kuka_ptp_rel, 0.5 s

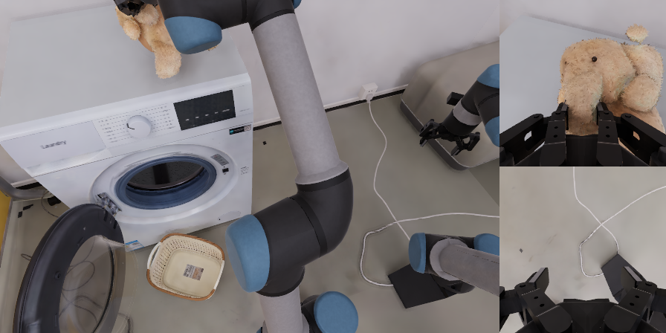R joints -204 -117 117 -90 -91 19, 327 -251 604, -1 -1 -100, -67 -74 2, 85. L joints -173 -69 30 -94 -81 -10, 670 509 1007, 65 24 -72, 35 -94 0, 27. Camera -1 486 1371, 50 -16 -85, -31 -95 0

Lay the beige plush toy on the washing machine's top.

L: PTP_REL {A1 0.13, A2 0.04, A3 1.46, A4 -1.01, A5 -0.08, A6 0.11}
L: GRIP(0.4)
